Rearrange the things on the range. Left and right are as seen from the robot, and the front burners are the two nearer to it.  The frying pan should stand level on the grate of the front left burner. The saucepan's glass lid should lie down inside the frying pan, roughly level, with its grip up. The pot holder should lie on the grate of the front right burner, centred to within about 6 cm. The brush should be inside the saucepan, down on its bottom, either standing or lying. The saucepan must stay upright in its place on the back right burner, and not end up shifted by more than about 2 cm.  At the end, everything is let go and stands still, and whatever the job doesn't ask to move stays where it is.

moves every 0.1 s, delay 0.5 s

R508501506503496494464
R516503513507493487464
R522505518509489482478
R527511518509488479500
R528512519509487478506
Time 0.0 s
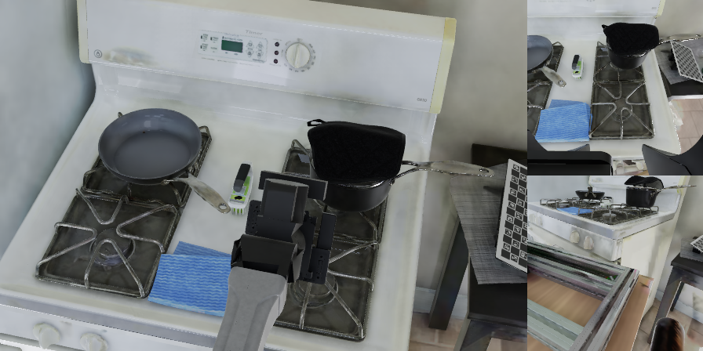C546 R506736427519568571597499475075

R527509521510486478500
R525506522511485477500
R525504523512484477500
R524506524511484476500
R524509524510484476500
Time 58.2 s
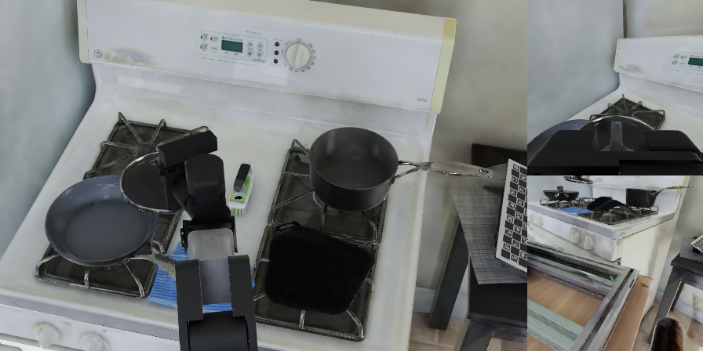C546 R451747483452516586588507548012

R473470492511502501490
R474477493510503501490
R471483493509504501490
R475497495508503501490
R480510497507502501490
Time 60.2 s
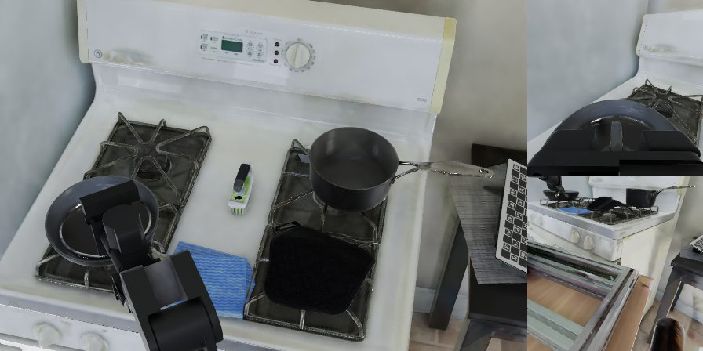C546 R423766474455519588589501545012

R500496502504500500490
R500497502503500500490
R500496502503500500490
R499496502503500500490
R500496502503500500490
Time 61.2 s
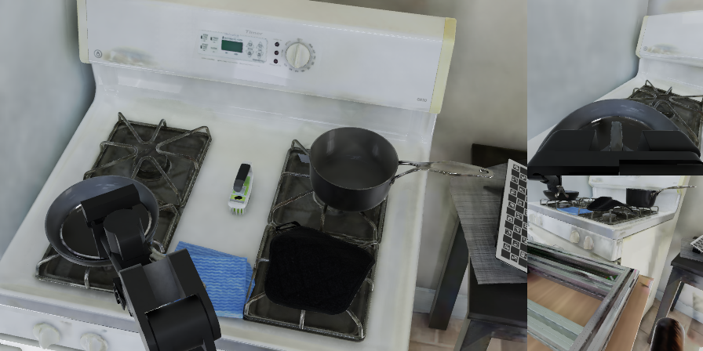C546 R423768475455516588589501545012

hold
hold
R500500500500500500540
R500500500500500500540
R500501500499500500534
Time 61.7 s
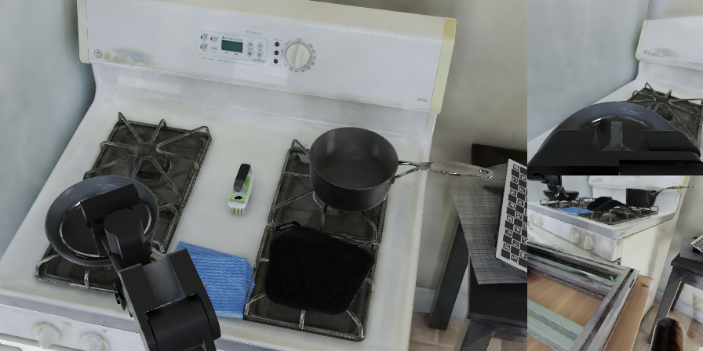C546 R423767475455514588589500545012

R501510497495500498512
R501514496494500497500
R501514497494500498500
R501514497494500498500
R501513497495500498500
R501511497495500498500
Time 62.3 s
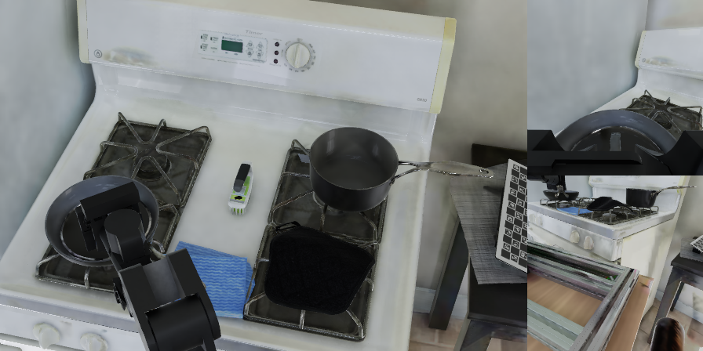C546 R422763476455509589589500545052

R500508498497500499500
R500493499
R500478500
R500467500
R500456500
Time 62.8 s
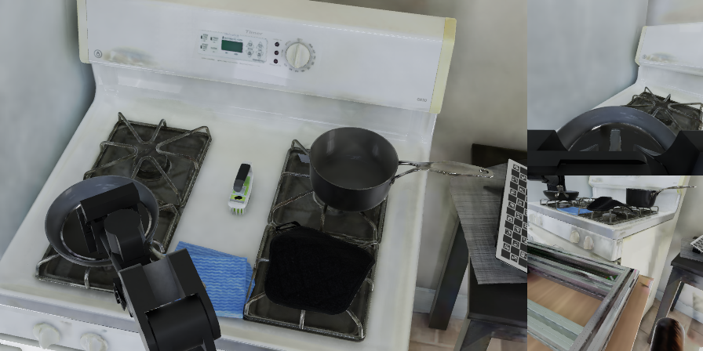C546 R422765476455512589589500545050

R499444501503500502500
R498439502504500502500
R499440502504500502500
R500444501503500502500
R511449503500504501500
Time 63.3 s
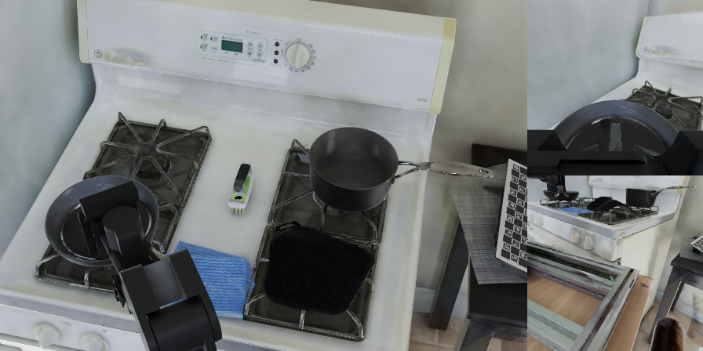C546 R423766475456518588589500545050

R522451506498507500500
R534462510496512499500
R546472514495515499500
R549484514494516499500
R550491514493517499500
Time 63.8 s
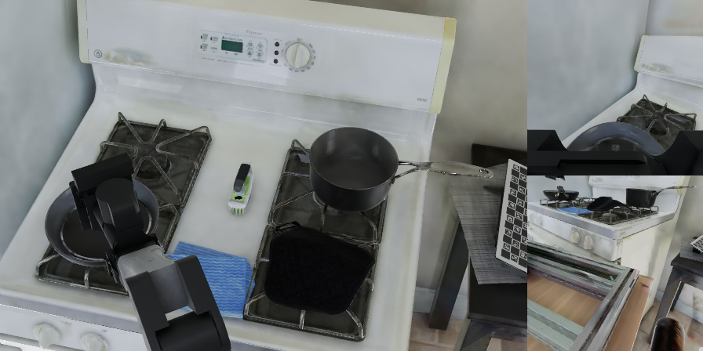C546 R422749476456516588589500545050

R548492514493517500500
R543490514494516500500
R543495515494516501500
R545505516492517501500
R542514515491516501500
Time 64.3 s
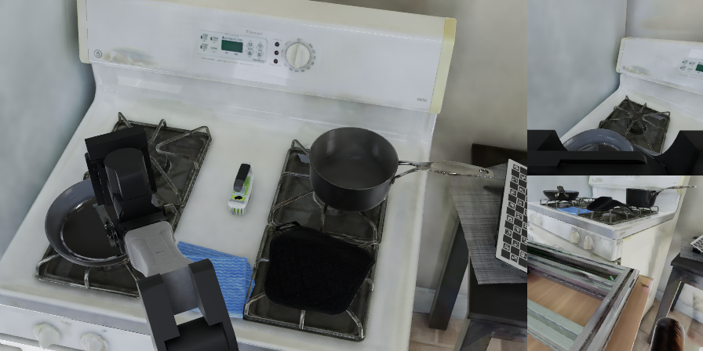C546 R434741481469523592595499533050

R541526515488515501500
R541533514487515501500
R539533513487514501500
R539532513488515502500
R539531513489515502500
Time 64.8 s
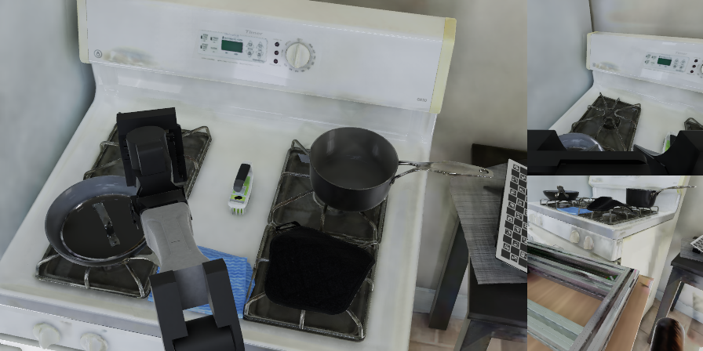C546 R450738486487530594599499514050

R536528513490514502500
R527522510492511502500
R524519508493509502500
R520517507495508502500
R519515508496508502500
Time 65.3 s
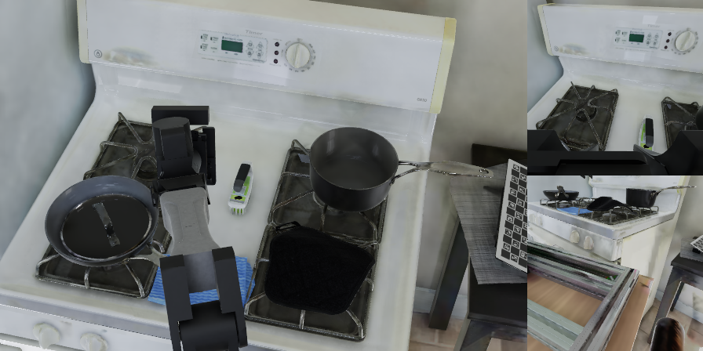C546 R465748491504544590600499496050

R519515508496508502500
R517514507496507502500
R515512507497506502500
R514510506498506502500
R513510507498505502500
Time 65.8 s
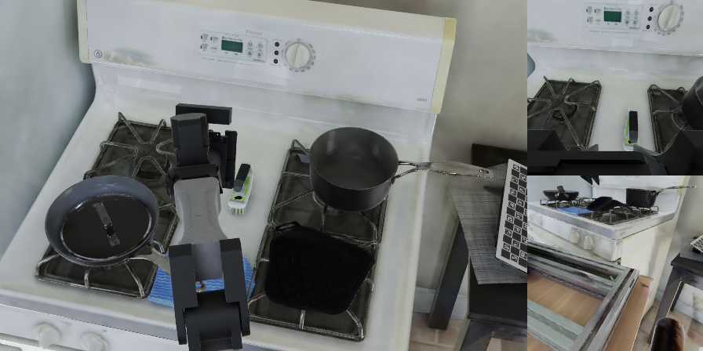C546 R474755494513553584599498485050

R513510507498505502500
R513509507498505502500
R511508505499504501500
R508507504500503501500
R506506504500503501500
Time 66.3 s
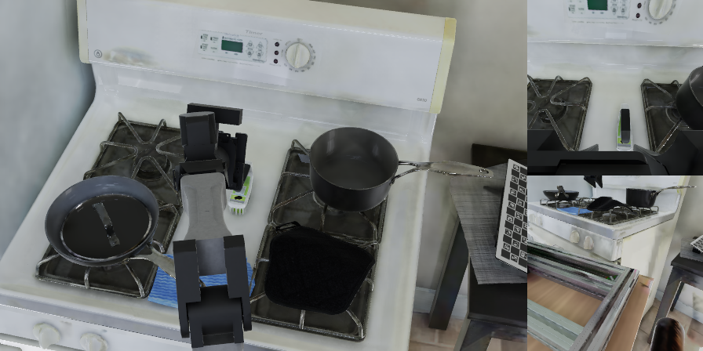C546 R478758495518556581598498480050

R506505505
R505505505
R505505505
R505504504
R504503503
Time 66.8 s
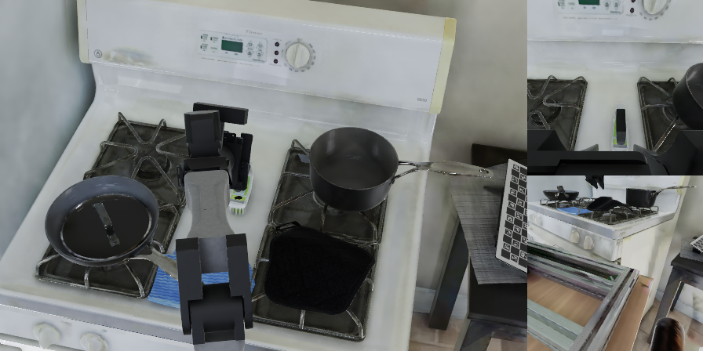C546 R480759496520558579597498477050

R502499503
R500497502
R499496502
R499498501
R499498501
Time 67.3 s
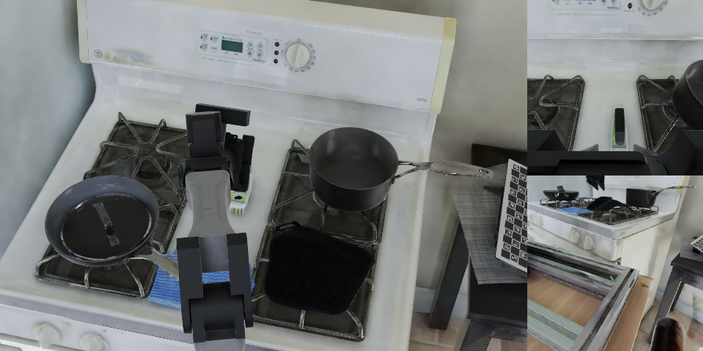C546 R481761496521559578597498476050

R499498501
R499498501
R499498501
R499498501
R499498501
R499498501
R499498501
R499498501
R499498501
R499498501
R499498501
hold
R503510507
R507520512
R507522512
R509528512
R508526511
R506520512500498500500
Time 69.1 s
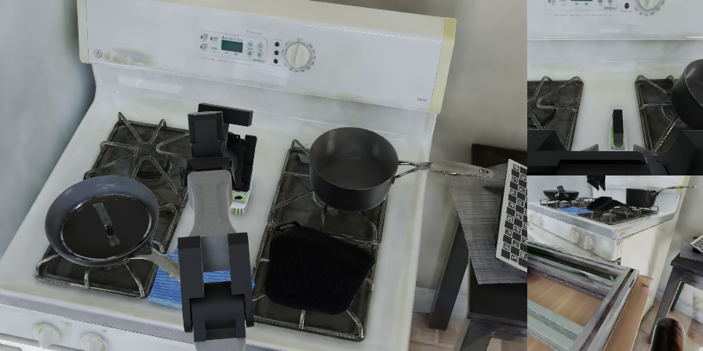C546 R481761497521559578597499475050

R504514509
R503511508
R502511508
R502512508
R502515506498497500500
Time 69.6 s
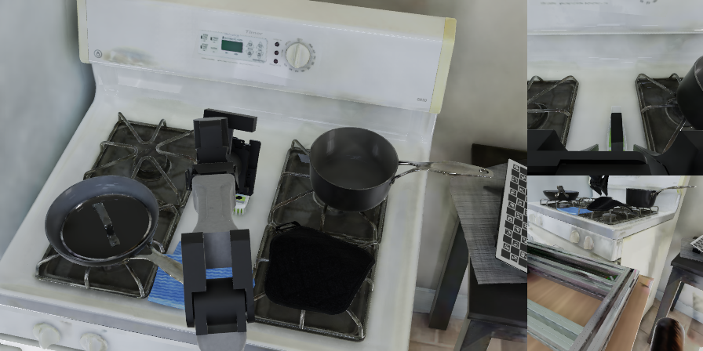C546 R483768501522558578596499473050

R503516505498497500500
R503516505498497500500
R502515504498497500500
R501512504498497500500
R500509502498497501500
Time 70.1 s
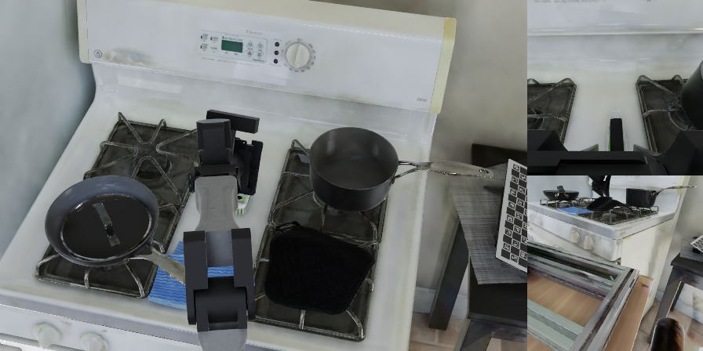C546 R484771504523557579596499473050

R500507501498497501500
R500508500498497501500
R501508499498497501500
R501509499497497500500
R501509499498497500500
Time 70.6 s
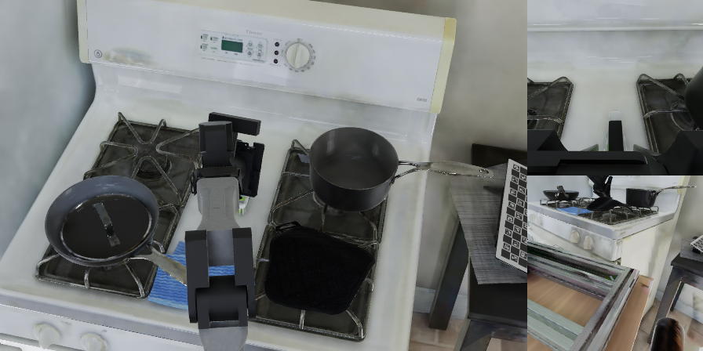C546 R485773506523557579596499473050

R500508498498498500500
R499506498
R498504498
R499503498
R499503498
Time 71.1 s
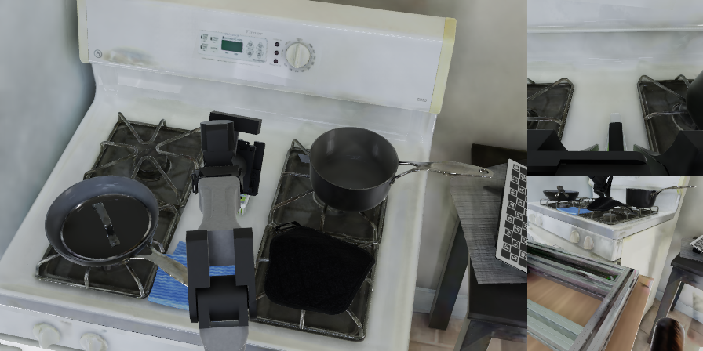C546 R485773506522557579596499474050

R500503498
R500503498
R499503498
R500503498
R500503498
R500503498
R500502499
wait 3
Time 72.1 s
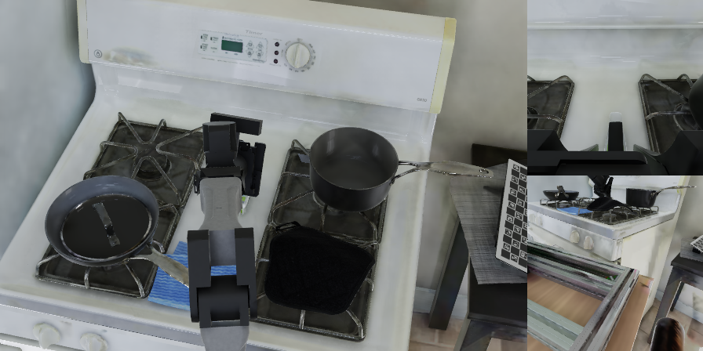C546 R485775506521558579597499475050

R499500500500500500460
R499500500500500500460
R499500500500500500465
R499500500500500500485
R499500500500500500487
R499500500500500500487
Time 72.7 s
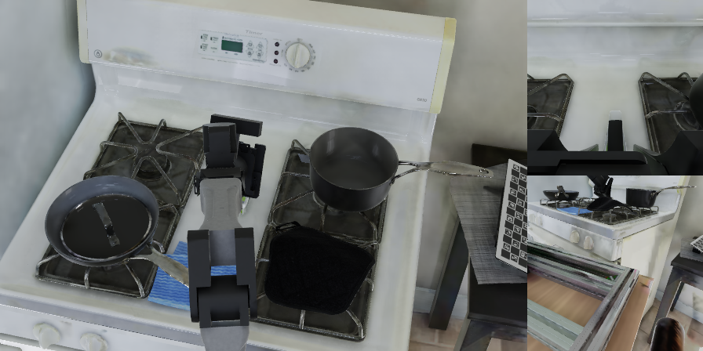C546 R485775506521558579597499475043

R500500500500500500487
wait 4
R500480500502500500490
R501459500504500499490
R504440500506500498490
R506421500508500498490
R506422502510500498490
R504428502510500499490
R509419500512500499490
R509428500510501499490
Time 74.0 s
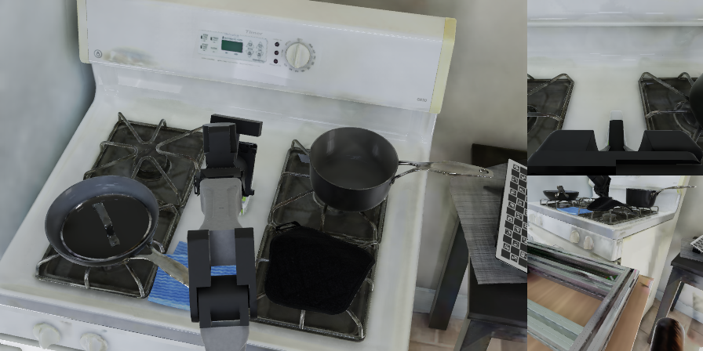C546 R485775505521559578597499475014

R513415500512501498490
R513420500512501498490
R512428499511501499490
R515419497513501499490
R512428497511501499490
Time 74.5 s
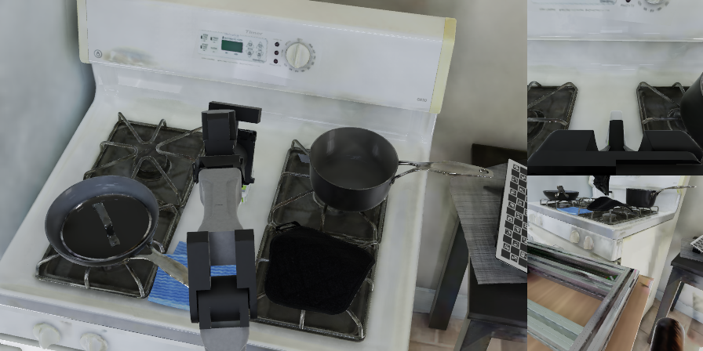C546 R486766506521557580597498476014

R516414496513501498490
R513420496512500498490
R511427495511500499490
R508439494510500499490
R506448493508500500490
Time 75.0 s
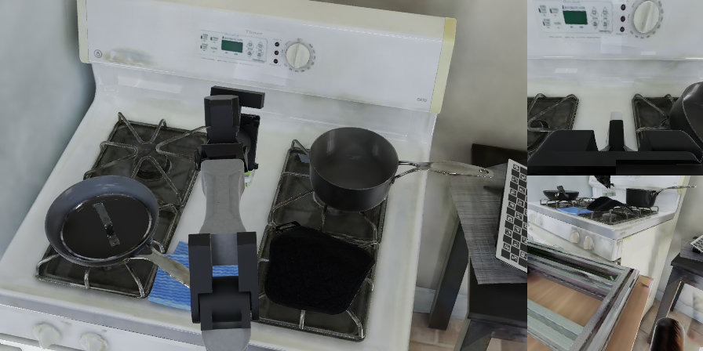C546 R488757507521553582597498476014

R504453493507500500490
R504453493507500500490
R504454495508500500490
R504459497508500500490
R503472499506500500490
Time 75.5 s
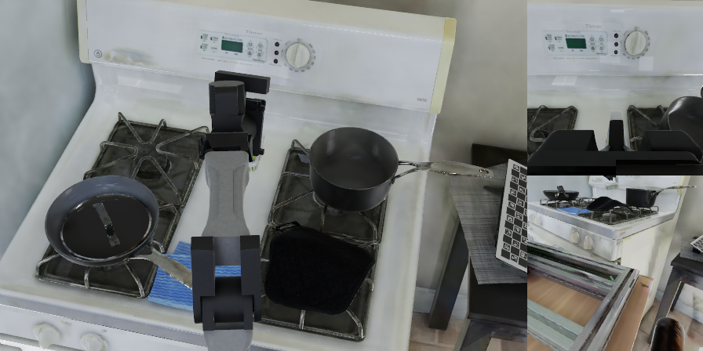C546 R490748508523549584597498475014

R501491501
R499509503
R498517503497500500490
R498517503497500500490
R498517503497500500490
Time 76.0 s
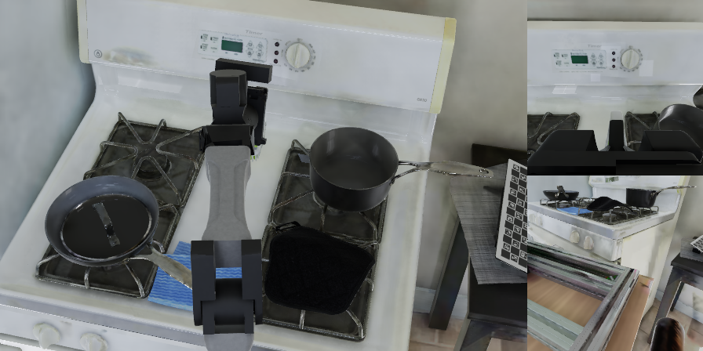C546 R492736506523544587597499475014

R499517503497500500490
R499517503
R499516502
R499514502
R499510501
R499505500
R499502500
hold
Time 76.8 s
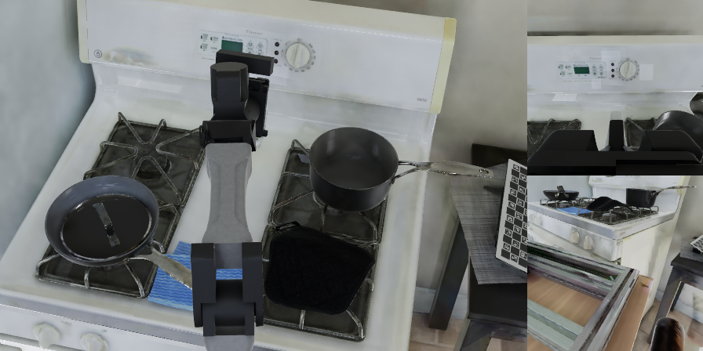C546 R492732506523542588597500475014

hold
R515499500501501500490
R530497500
R540493500503502499490
R550488501504503499490
R552486501505502499490
R545483501505501499490
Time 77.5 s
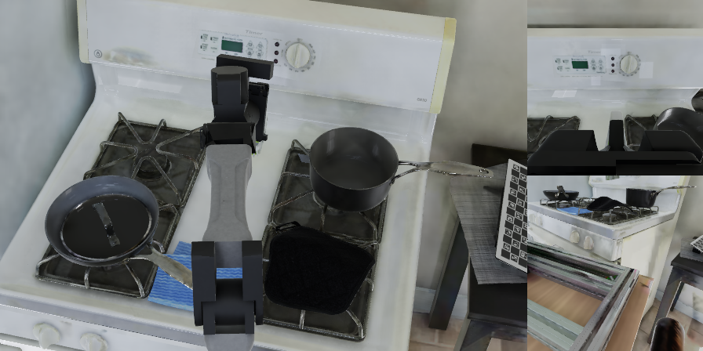C546 R492736506523544587597499475014

R542482503506500498490
R540481504506499498490
R539480506507499498490
R543480506507499499490
R545481505506500499490
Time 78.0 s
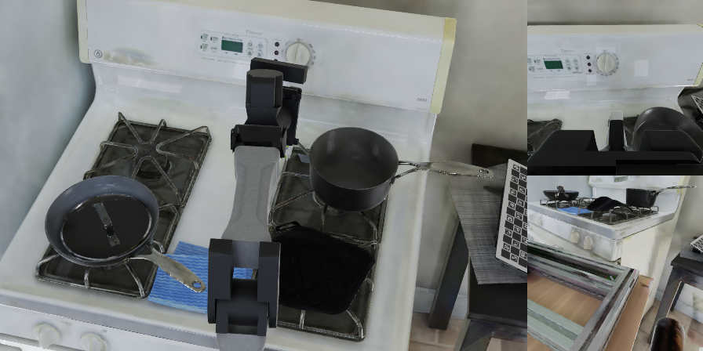C546 R508737505526544586596499471014

R543483504506500498490
R533500501501500500490
R523518499496499501490
R514525501494498502490
R506535499491498503490
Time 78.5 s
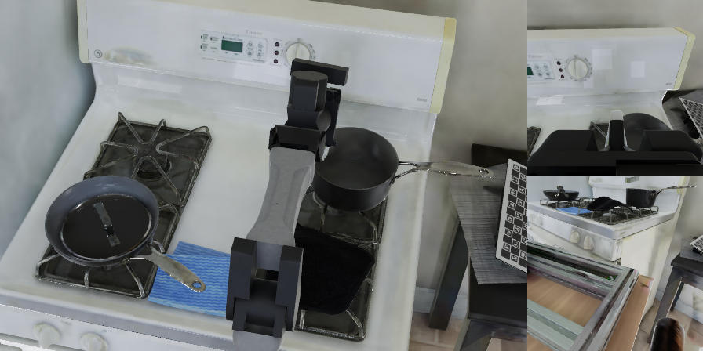C546 R525737506528542586595499469014

R502537497490498503490
R501533496490499503490
R502520496493499502490
R502515497495499501490
R503510496496499501490
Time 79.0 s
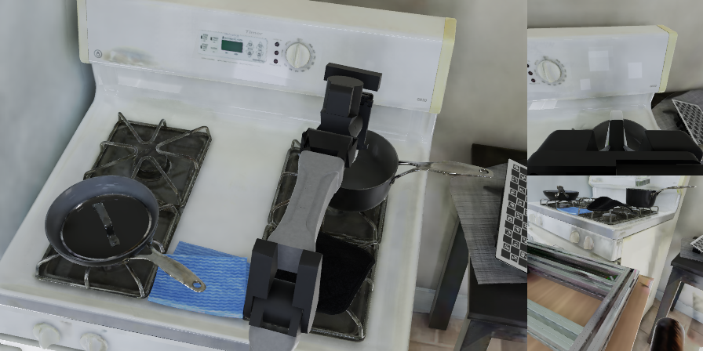C546 R537742507529543585595500468014

R503508497497500501490
R503511497497500501490
R503511497497500501490
R503510497497500501490
R503511497497500501490
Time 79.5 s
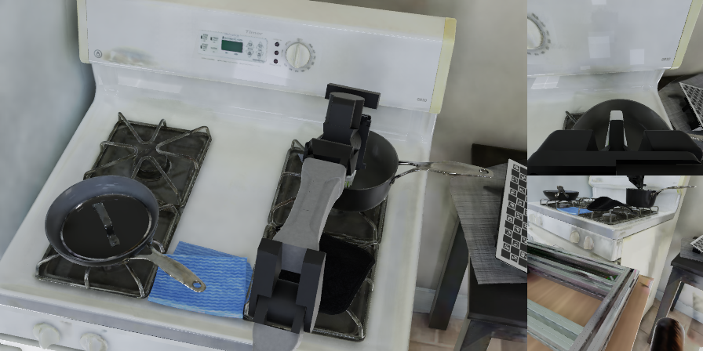C546 R537756506527553580595500469014

R503513497496500501490
R503513497496500501490
R503511497496500501490
R503503497
R503495497
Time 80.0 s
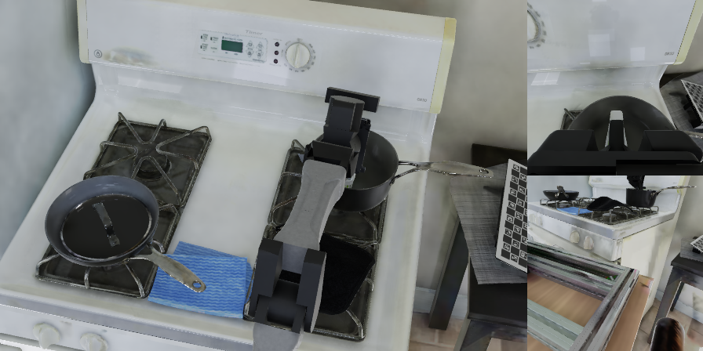C546 R537760506526555579595500469014

R503497496
R503497497
R503497497
R503496497
R503496498
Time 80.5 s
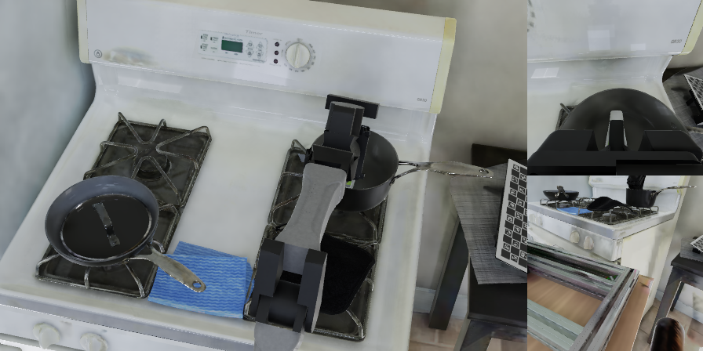C546 R537765506526558578595499469014

R503496498
R503497499
hold
hold
hold
hold
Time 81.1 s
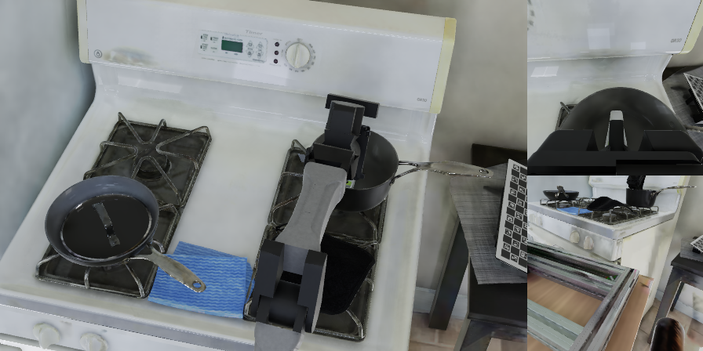C546 R537764506525558577595499469014

hold
R499500501501500500528
R499500501501500500528
R499500501501500500524
hold
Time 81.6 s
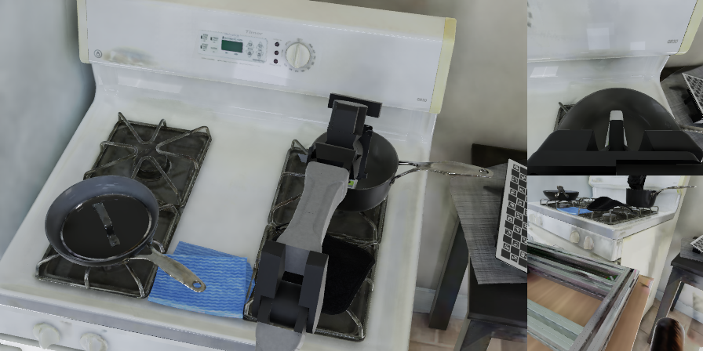C546 R538764505526559577595499469014

hold
hold
hold
R499495500
R500493501
R499493500
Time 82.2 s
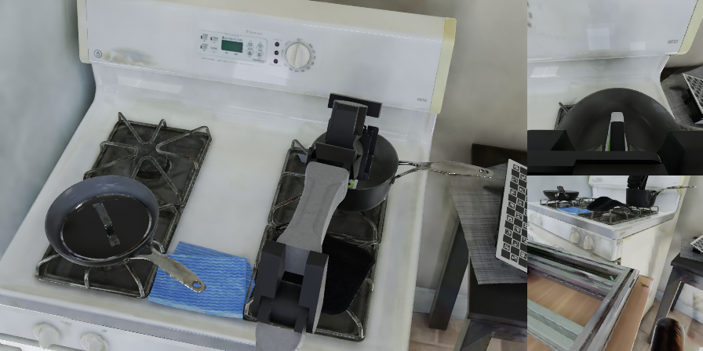C546 R538764506526559577595499469040

R499482498
R498470496503500499500
R498459494505500499500
R497450492506500499500
R496442488506500498500
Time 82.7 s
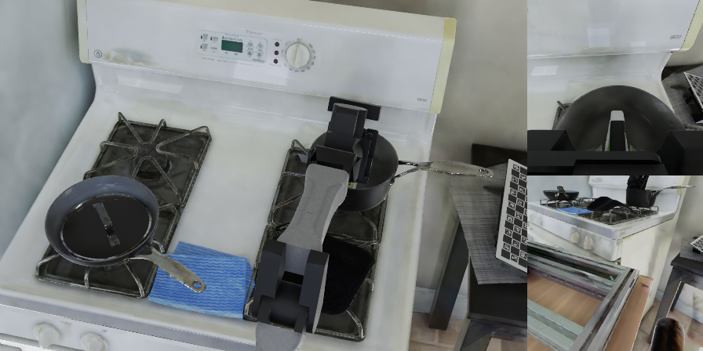C546 R538766506525559577595499469040

R495440485505500499500
R491445471500500500500
R486451459496500502500
R483456446491500503500
R481457441490500503500
